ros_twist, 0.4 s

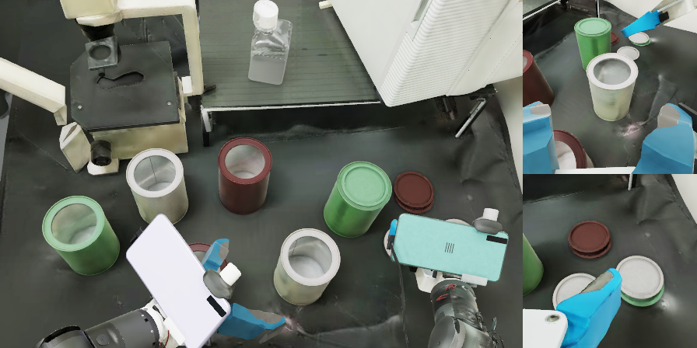R 286 -403 116, 73 -29 -62, -38 -93 -1, 93. L 212 -61 199, 36 -73 -58, -89 -45 0, 94. Camera 21 -6 923, 46 -13 -88, -15 -99 7

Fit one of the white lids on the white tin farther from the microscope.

right_twist: {linear: {x: -0.001, y: -0.002, z: -0.082}, angular: {x: 0.00, y: -0.01, z: -0.03}}
right_gripper: {position: 0.094}
left_twist: {linear: {x: 0.001, y: 0.000, z: 0.001}, angular: {x: 0.00, y: 0.00, z: 0.00}}
left_gripper: {position: 0.094}
